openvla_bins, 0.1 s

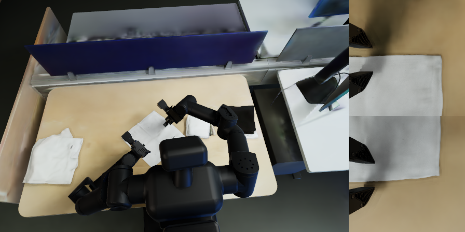R -40 40 1409, -22 24 94, 69 -64 33, 43. L -243 231 1312, -24 23 94, 69 -65 33, 43. Camera 1289, -1 -46 -89

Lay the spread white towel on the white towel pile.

128 128 128 128 128 128 92 128 128 128 128 128 128 92
